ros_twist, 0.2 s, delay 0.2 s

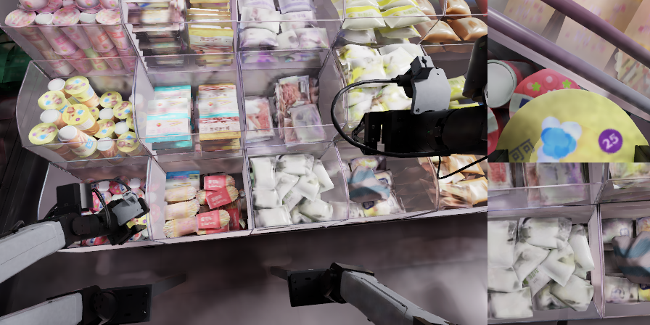R 274 -325 356, 49 1 -87, -2 -100 -2, 98. L 216 243 14, 24 -39 -89, -86 -51 -1, 60. Camera 83 -38 705, 39 -7 -92, -8 -100 4

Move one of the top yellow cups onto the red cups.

right_twist: {linear: {x: 0.000, y: 0.000, z: 0.000}, angular: {x: 0.00, y: 0.00, z: 0.00}}
right_gripper: {position: 0.098}
left_twist: {linear: {x: 0.006, y: -0.002, z: 0.002}, angular: {x: 0.00, y: 0.00, z: 0.00}}
left_gripper: {position: 0.050}
